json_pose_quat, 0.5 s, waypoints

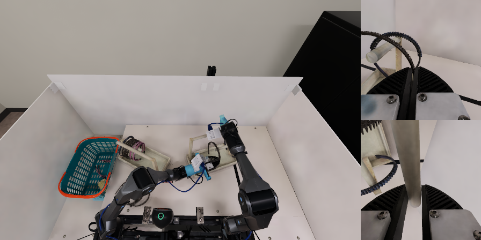R 429 -295 241, 57 -25 -78, 82 28 50, 17. L 300 -254 122, 32 -95 2, -94 -32 10, 2. Camera -61 -38 923, 64 0 -77, 1 -100 1
{"right": {"position": [0.429, -0.295, 0.241], "rotation": [0.317, 0.593, 0.735, 0.086], "gripper": 0.017}, "left": {"position": [0.300, -0.254, 0.122], "rotation": [0.444, 0.590, -0.378, 0.559], "gripper": 0.002}}

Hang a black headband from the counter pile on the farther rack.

{"right": {"rotation": [0.316, 0.593, 0.736, 0.086], "gripper": 0.000}, "left": {"position": [0.317, -0.308, 0.116], "rotation": [0.444, 0.601, -0.377, 0.547], "gripper": 0.000}}
